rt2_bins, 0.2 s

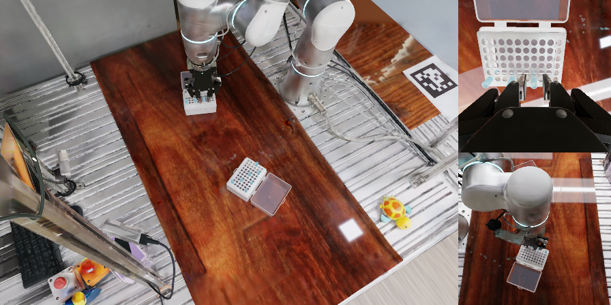R 367 -95 73, 0 0 -100, -94 33 0, 23. Camera 633 541 1001, -23 -39 -89, -88 48 2

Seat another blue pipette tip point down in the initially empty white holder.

0 130 128 134 128 128 128 195
